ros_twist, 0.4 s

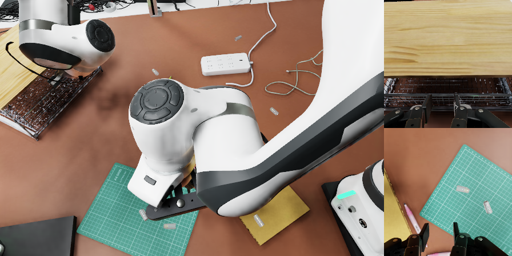R 58 -34 133, -1 -2 -100, -11 99 -1, 40. L 477 302 150, 41 62 -67, 83 -56 0, 35. Camera -133 -55 716, 53 -5 -85, -13 -99 -3

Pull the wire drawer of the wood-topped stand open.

right_twist: {linear: {x: -0.042, y: 0.046, z: -0.033}, angular: {x: 0.00, y: 0.00, z: 1.15}}
right_gripper: {position: 0.040}
left_twist: {linear: {x: 0.000, y: 0.000, z: 0.000}, angular: {x: 0.00, y: 0.00, z: 0.00}}
left_gripper: {position: 0.036}
